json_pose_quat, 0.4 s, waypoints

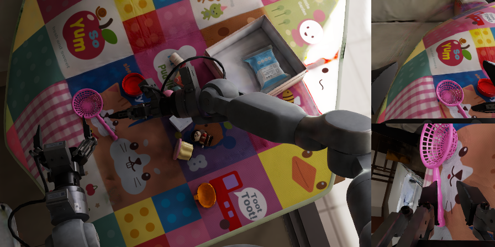R 574 89 27, 31 88 -36, 27 -45 -85, 25. L 538 199 223, 95 -18 -24, -18 -98 1, 98. Camera 131 66 1280, 27 -11 -96, -38 -93 0
{"right": {"position": [0.574, 0.089, 0.027], "rotation": [0.524, -0.825, -0.031, -0.209], "gripper": 0.025}, "left": {"position": [0.538, 0.199, 0.223], "rotation": [0.060, 0.785, -0.069, 0.612], "gripper": 0.098}}

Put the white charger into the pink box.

{"right": {"position": [0.545, 0.012, 0.052], "rotation": [0.336, -0.921, -0.089, -0.174], "gripper": 0.092}}
